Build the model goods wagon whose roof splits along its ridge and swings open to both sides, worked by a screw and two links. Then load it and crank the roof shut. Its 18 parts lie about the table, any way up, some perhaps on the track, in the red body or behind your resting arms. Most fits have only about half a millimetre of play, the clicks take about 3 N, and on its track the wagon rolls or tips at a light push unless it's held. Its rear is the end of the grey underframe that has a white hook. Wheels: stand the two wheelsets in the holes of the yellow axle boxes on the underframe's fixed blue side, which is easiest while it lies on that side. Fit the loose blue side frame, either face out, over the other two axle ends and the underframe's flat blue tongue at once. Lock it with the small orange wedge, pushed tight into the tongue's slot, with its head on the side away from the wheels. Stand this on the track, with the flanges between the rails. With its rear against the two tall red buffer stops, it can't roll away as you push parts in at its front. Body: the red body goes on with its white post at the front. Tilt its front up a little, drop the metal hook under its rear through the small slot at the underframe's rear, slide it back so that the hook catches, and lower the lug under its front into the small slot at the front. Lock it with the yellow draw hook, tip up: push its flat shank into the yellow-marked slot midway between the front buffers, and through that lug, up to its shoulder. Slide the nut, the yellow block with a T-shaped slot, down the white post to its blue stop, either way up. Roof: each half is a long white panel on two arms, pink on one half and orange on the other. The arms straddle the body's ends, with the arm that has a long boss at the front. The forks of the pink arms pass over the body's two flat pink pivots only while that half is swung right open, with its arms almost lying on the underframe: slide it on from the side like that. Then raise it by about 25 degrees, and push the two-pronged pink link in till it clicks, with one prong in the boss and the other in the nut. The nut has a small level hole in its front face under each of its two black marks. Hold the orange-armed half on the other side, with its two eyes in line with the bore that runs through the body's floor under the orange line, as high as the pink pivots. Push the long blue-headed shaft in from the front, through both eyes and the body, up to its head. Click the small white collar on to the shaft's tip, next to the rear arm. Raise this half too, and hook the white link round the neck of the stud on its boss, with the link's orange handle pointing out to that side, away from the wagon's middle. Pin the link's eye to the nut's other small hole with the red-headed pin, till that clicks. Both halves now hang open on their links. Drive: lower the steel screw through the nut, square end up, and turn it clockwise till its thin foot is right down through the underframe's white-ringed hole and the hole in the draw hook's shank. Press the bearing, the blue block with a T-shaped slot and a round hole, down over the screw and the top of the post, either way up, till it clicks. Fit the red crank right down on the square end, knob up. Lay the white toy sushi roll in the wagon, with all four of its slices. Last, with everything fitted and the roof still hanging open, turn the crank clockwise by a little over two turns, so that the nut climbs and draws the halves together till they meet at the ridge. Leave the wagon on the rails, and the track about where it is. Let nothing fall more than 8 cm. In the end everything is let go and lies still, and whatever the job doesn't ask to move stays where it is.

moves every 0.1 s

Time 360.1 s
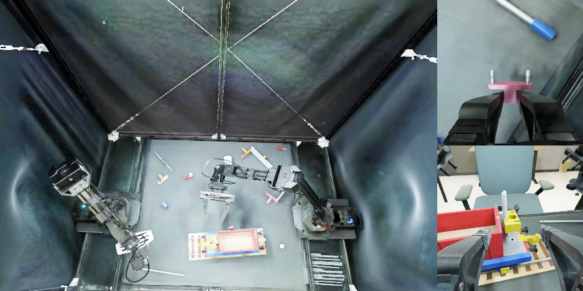C564 R500764297492512401400500508059 L422799274501600494589501545015

L519492492497478499490
L519493493498477499490
L519494493498477499490
L520494492498477499490
L520494492498478500490
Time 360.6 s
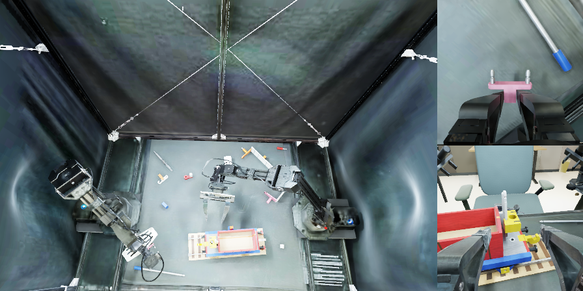C564 R500764297492512401400500508059 L428797272503600493568503573015

L521494493498478500490
L520495494498478500490
L520496494498477499490
L520496493498477499490
L520496493498478500490
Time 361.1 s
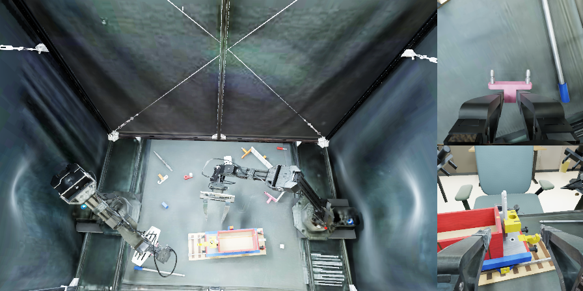C564 R500764297492512401400500508059 L433797271505600493541504591015

L521496493498478500490
L520498495499477500490
L520498494499477500490
L520498495499478500490
L519499496499478500490
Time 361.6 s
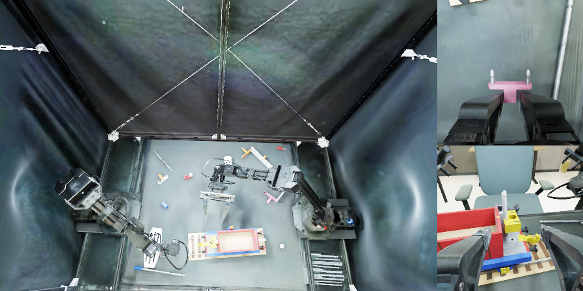C564 R500764297492512401400500508059 L439797269505600495504505600015

L519499496499478500490
L519500496499478500490
L519500496499478500490
L518501496499478500490
L517502497500478501490
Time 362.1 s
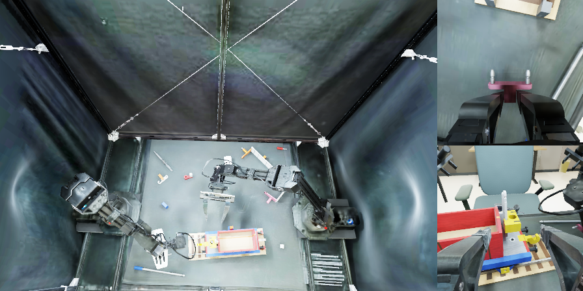C564 R500764297492512401400500508059 L443799267504600496469505595015

L517502497500479500490
L513500498500486500490
L512499498500490499490
L511500498500491500490
L512501499500491500490
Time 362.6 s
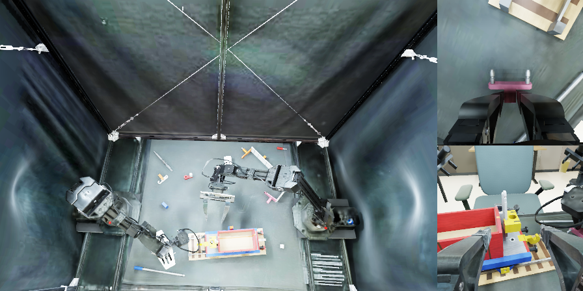C564 R500764297492512401400500508059 L446801266503600498450503587015

L512501499500491500490
L512501499500491500490
L510500498500494499490
L507498499500497499490
L506496498
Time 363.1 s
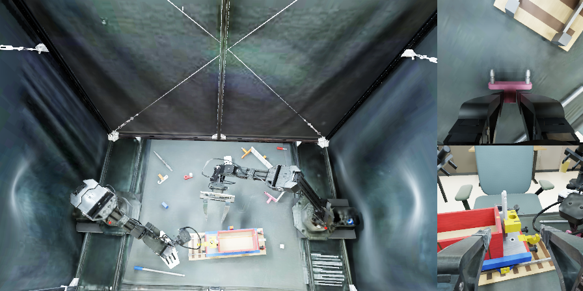C564 R500764297492512401400500508059 L448802266502600499442502582015

L506496499
L506496499
L506496499
L506496499
L506496499
L506495499
L506495499
L505496499
L506496499
L506496499
L505496499
L505496499
L507499499
L509502499
L505506500
L502506502500499499490
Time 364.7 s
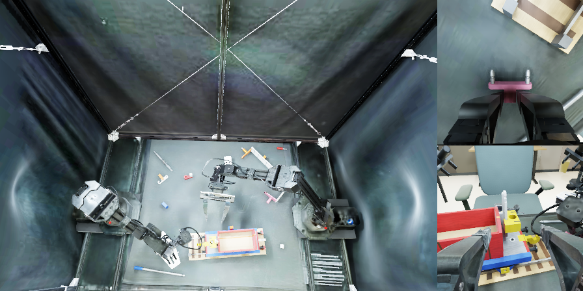C564 R500764297492512401400500508059 L449804265502600499442502582015

L501504502
L500504503
L501505502
L501506502
L501507502
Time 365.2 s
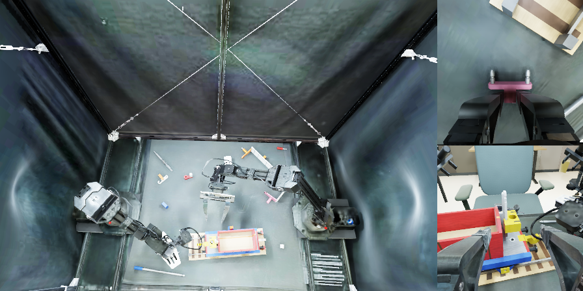C564 R500764297492512401400500508059 L449807266502600499442502581015

L501504502
L501502502
L502499501
L503497499500500499490
L504497499
L503498499
L503498499
L503498500
L503498499
L503498500
L503498500
L502499500
L503498500
L503498499
L503498500
L503498499
L503498500
L503498500
L502499500
L503498500
L503498500500500499520
L503498499500500499520
L503498500500500499516
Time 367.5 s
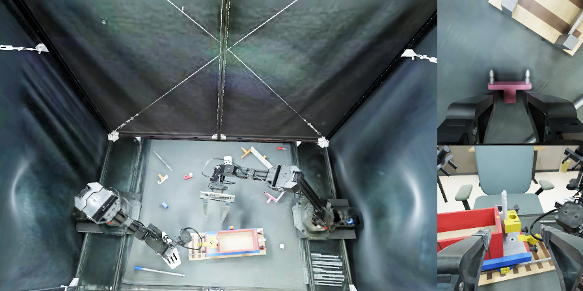C564 R500764297492512401400500508059 L449807265502600499442502581031

L503498500
L502498500
L502498500
L502498500
L502493500503500495500
L501489500505500492500
L499489498508501487500
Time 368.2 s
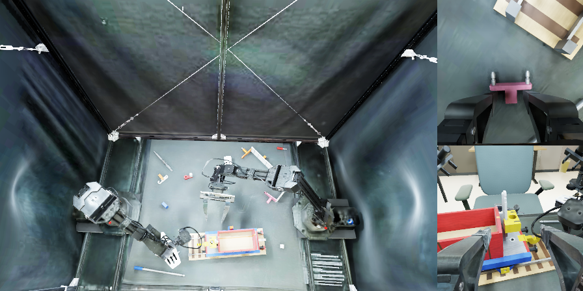C564 R500764297492512401400500508059 L450806266506600502440502580033

L497492497510502483500
L496494497512503481500
L497495497513504481500
L498496498513504481500
L498496499514504481500
